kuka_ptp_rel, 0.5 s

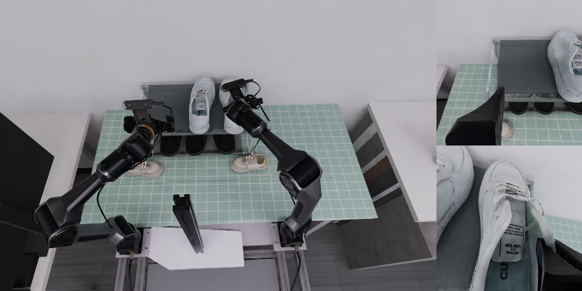R joints 36 98 -92 -40 61 39, 434 -144 283, 69 -20 -69, 3 -95 30, 7. L joints -50 68 -74 46 65 -56, 308 174 370, 81 1 -58, 1 -100 -1, 99. Camera -187 -15 1040, 50 -3 -87, -4 -100 1

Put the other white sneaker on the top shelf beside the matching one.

R: PTP_REL {A1 0.00, A2 -0.27, A3 0.42, A4 -0.38, A5 -0.34, A6 0.23}
R: GRIP(0.0)
L: GRIP(99.5)
